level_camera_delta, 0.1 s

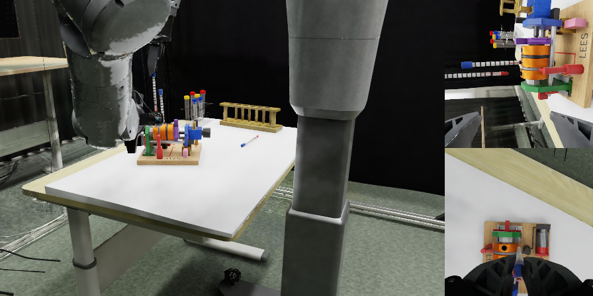R -195 136 1074, -24 97 -1, -1 1 100, 10. L -205 236 904, 3 26 97, 1 97 -26, 59. Camera 389, 0 32 95, 100 0 0

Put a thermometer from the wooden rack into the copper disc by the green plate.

R500501492500500500493 L500500500500500500501
